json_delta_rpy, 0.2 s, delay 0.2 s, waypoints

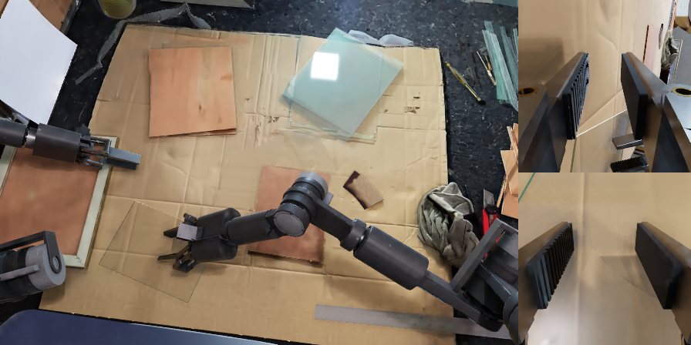R 317 176 24, -1 71 -71, 100 1 0, 45. L 485 292 45, 10 -89 -45, 5 -44 89, 23. Camera 49 -49 975, 43 6 -90, 14 -99 0

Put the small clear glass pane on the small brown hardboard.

{"right": {"position": {"x": -21.4, "y": -5.4, "z": -0.5}, "rotation": {"roll": 0.8, "pitch": 0.1, "yaw": -0.1}, "grip": 0.62}, "left": {"position": {"x": 0.2, "y": 1.1, "z": 0.5}, "rotation": {"roll": 0.7, "pitch": 0.1, "yaw": -0.1}, "grip": 0.32}}
